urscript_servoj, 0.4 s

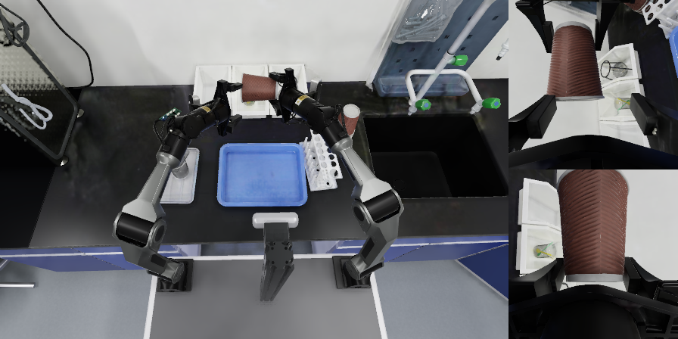R joints 24 102 -101 24 25 79, 487 -37 373, 78 52 -33, 40 -2 91, 66. L joints -20 92 -92 -32 34 -68, 435 74 372, 71 -57 -41, -46 6 -89, 86. Camera -144 33 1047, 46 -1 -89, -2 -100 0
servoj([0.4199, 1.7830, -1.7558, 0.4273, 0.4314, 1.3874]) # right
rq_move(60) # right
servoj([-0.3406, 1.6069, -1.6018, -0.5652, 0.6010, -1.1935]) # left
rq_move(0) # left

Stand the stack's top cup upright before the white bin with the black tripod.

servoj([0.4396, 1.7695, -1.7463, 0.4293, 0.4108, 1.4299]) # right
rq_move(65) # right
servoj([-0.3488, 1.5675, -1.6450, -0.5792, 0.6212, -1.2009]) # left
